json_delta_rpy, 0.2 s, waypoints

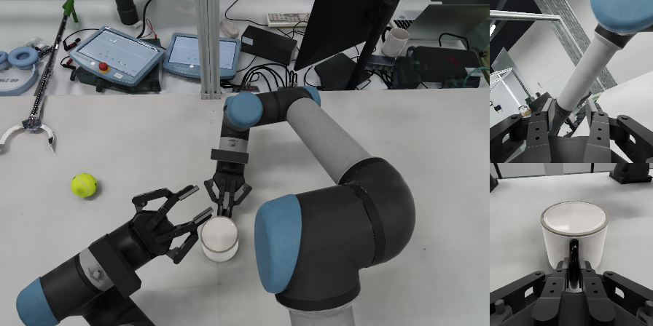R 507 -16 49, -87 15 -47, 17 98 -1, 11. L 416 32 318, 51 -85 15, -68 -51 -54, 38. Camera 192 -18 827, 51 -6 -86, -5 -100 4

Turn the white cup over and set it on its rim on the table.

{"right": {"position": {"x": 0.3, "y": 0.0, "z": -0.1}, "grip": 0.06}, "left": {"position": {"x": 0.0, "y": -0.1, "z": 0.2}, "rotation": {"roll": -0.1, "pitch": -0.1, "yaw": 0.0}}}
